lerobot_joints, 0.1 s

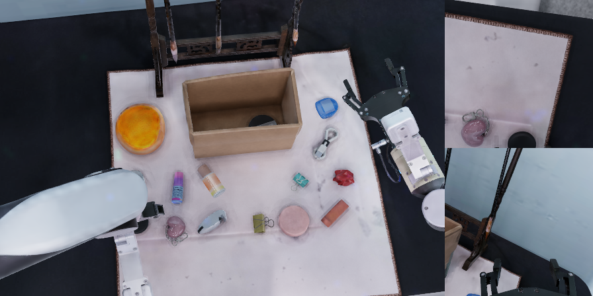R joints 13 34 -25 -81 14 -8 -2, 604 -225 147, 95 31 -3, 30 -88 38, 69. L joints -93 41 124 -99 23 -10 -55, 402 195 30, 14 2 -99, -21 98 -1, 65. Camera 170 48 999, 35 -1 -94, -4 -100 0
{"right_j1.pos": 12.9, "right_j2.pos": 34.5, "right_j3.pos": -24.6, "right_j4.pos": -81.0, "right_j5.pos": 13.7, "right_j6.pos": -8.1, "right_j7.pos": -2.2, "right_grip.pos": 100, "left_j1.pos": -93.2, "left_j2.pos": 40.7, "left_j3.pos": 123.9, "left_j4.pos": -99.2, "left_j5.pos": 22.7, "left_j6.pos": -10.4, "left_j7.pos": -54.7, "left_grip.pos": 94}

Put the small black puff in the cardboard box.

{"right_j1.pos": 12.9, "right_j2.pos": 34.5, "right_j3.pos": -24.6, "right_j4.pos": -81.0, "right_j5.pos": 13.7, "right_j6.pos": -8.1, "right_j7.pos": -2.2, "right_grip.pos": 100, "left_j1.pos": -92.0, "left_j2.pos": 40.0, "left_j3.pos": 124.3, "left_j4.pos": -98.2, "left_j5.pos": 23.2, "left_j6.pos": -10.1, "left_j7.pos": -54.0, "left_grip.pos": 94}
